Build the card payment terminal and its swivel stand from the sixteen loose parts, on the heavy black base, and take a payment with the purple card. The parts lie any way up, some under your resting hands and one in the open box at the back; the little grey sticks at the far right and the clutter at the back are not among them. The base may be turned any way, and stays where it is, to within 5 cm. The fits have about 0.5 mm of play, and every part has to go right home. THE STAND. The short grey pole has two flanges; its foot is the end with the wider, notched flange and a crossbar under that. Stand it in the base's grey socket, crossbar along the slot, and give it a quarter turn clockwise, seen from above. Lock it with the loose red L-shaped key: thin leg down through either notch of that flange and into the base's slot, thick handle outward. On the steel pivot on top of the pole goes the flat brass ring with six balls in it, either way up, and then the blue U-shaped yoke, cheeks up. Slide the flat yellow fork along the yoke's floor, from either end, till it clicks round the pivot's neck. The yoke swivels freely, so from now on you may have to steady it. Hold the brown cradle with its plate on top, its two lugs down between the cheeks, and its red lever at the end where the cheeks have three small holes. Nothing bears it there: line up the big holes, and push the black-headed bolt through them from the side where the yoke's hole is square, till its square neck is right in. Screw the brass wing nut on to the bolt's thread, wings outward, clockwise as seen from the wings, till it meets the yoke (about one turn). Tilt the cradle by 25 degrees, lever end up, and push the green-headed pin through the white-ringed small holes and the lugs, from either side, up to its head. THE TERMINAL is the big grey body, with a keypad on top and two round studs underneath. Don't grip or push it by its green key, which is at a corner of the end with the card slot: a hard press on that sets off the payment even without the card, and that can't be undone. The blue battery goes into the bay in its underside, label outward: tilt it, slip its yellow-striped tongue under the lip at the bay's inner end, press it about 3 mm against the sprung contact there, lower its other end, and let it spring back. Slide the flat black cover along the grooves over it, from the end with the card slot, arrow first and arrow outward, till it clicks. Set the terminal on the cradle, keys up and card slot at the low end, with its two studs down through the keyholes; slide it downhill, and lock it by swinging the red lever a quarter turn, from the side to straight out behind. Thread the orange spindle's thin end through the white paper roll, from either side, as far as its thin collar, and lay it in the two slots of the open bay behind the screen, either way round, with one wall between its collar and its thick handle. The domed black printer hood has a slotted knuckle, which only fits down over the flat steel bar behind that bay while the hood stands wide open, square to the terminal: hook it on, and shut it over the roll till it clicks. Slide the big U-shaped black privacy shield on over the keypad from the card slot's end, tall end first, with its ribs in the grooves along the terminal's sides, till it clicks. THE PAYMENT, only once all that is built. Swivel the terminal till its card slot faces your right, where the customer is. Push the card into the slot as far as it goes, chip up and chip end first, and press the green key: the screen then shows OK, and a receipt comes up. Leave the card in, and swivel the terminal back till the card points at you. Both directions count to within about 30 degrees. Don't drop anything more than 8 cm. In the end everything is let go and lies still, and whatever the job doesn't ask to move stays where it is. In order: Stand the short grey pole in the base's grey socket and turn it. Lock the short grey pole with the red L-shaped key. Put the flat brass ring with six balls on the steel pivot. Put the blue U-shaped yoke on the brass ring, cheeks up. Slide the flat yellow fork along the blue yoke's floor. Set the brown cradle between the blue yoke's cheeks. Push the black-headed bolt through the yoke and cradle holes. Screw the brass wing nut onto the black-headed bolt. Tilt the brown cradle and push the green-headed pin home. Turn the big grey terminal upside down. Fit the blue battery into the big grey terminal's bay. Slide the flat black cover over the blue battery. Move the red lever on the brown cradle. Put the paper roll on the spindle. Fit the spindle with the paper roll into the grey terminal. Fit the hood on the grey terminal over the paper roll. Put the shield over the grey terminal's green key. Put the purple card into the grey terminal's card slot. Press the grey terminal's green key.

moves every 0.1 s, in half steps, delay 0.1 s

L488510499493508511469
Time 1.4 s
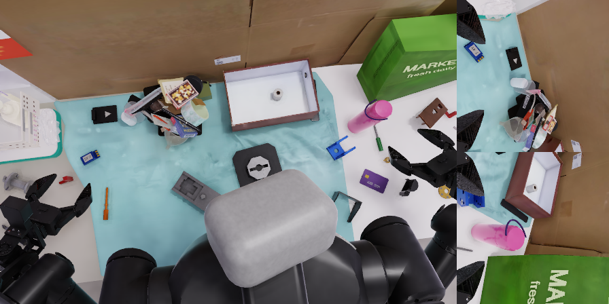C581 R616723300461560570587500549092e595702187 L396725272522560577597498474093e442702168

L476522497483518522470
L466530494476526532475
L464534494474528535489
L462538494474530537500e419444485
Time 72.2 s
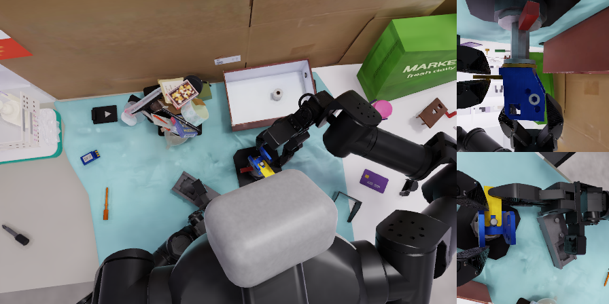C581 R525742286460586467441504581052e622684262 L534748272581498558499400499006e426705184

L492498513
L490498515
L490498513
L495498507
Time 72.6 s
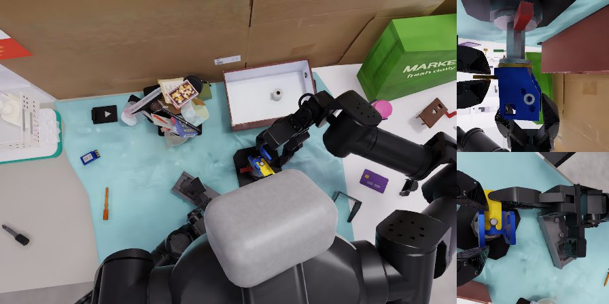C581 R525742286460586467441504581052e622684262 L533748274581498559499400499006e426705184

L498498504
L498498504
L498498504
L498498504
L498498504
L498498504
L498498504
L498498504
hold
R500502500500500500514 L498500504500498500514
R500502500500500500513 L498500502500498500510
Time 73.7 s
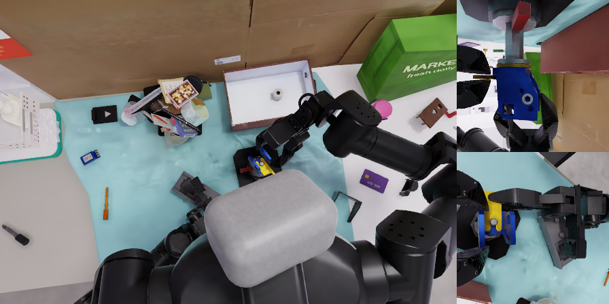C581 R524742286460586467441503581052e622684262 L532748274581498559499400498006e426705184

R500502500500500500512 L500500500500500500508
R500500500500498500505 L509502489
L507502491
L505502494
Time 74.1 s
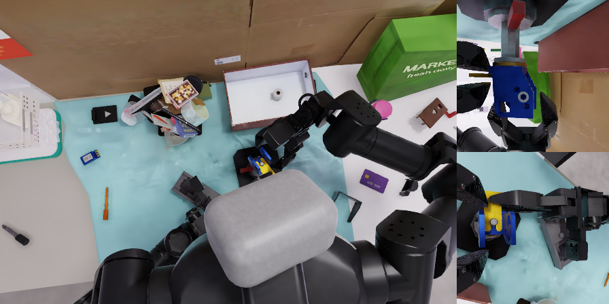C581 R525742286460586467441504581064e622684262 L532747275580498559499400498014e426705185

L502502496
hold
R515468512 L472502481
R528440523 L444502461498498502500
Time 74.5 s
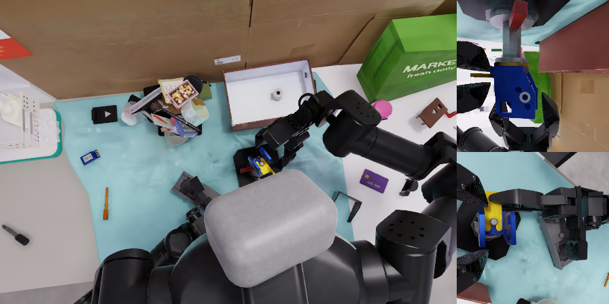C581 R525742286460585466441504580064e622683262 L531747274581498559498400498014e424704184

R560428539510498499508 L405506455496490516523
R588432540515496496508 L386502457495482526523
R612448539519494490506 L378500460493478529517e439402435
R618460538523492489500 L378500460490478531506e449398440
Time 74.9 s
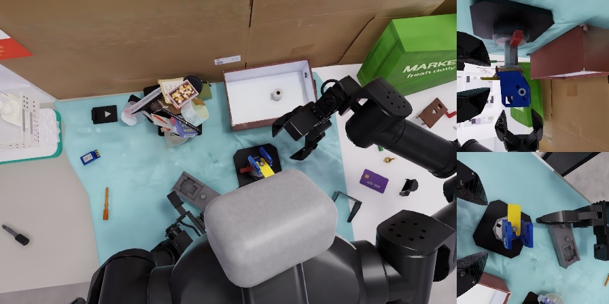C581 R539729292463588471438501579070e630673259 L513748267575509566510401501033e413692176

R621470534524490487500 L375502464492478533500
R623472532524490485500 L375504464492478533500
R625476534524488483500 L378508460492478533500
R627478537527486479500 L378510460492478533500
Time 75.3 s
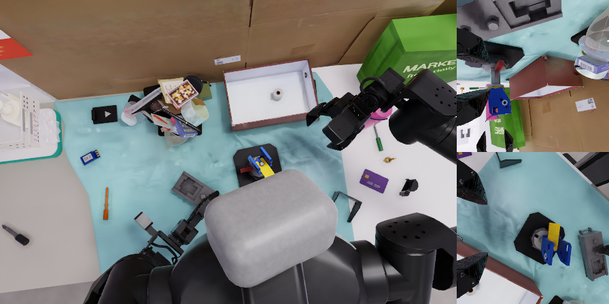C581 R563723299474595484431493572071e641655250 L487749260558528576532406510036e404672167

R629482537527486475500 L380510460490478533500e489420475
R629486535525486471500 L380510462492478533500e501426470
R629492533524484468500 L375512464492476533500
R627496531524484467500e495414469 L375514464492476533500
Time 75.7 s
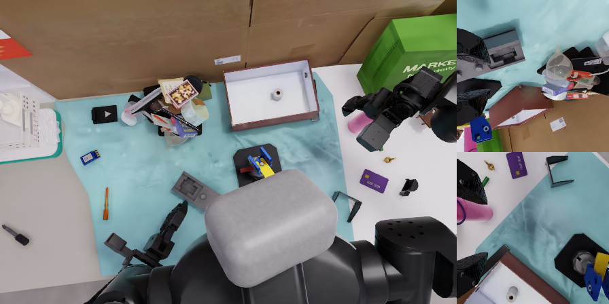C581 R588719307493600501422494562071e645636241 L463751253537544582551417522036e402657163

R630504529522486466500e491420475 L377514464492476531500
R628510527518488466500 L375516464492476533500
R626522523516496468500 L373516463492478533500e537468460
R625528520517500472500 L375516464492478533500e545478457
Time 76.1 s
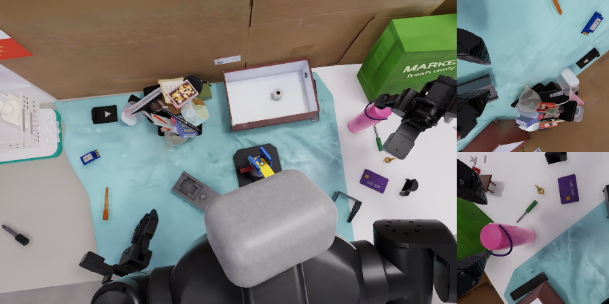C581 R614720314515597518416503554071e644623236 L438754246512554584564431535036e404649158

R621540516518510480500 L369516465492476535500
R619550514520520486500 L371516465494476534500
R612566507517526490500 L373518465494476534500
R608574504517528494500e504522515 L375518468494476534500e544522471
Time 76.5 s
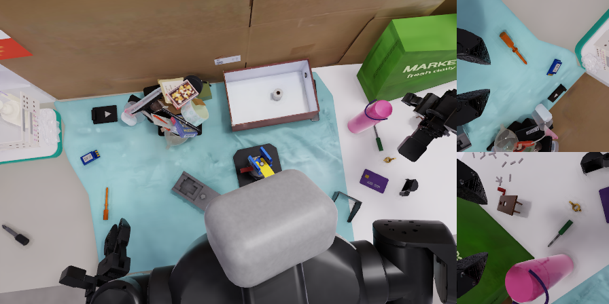C581 R638728319530590530422506562071e643620234 L413758238485558580571450550036e412647151

R589592500515528496500e509548523 L375516470494476534500e546532471
R579606495511530495500 L371518467494476534500
R547606491506524499500 L373520469494476534500
R535592494504520498500 L375520470494476534500
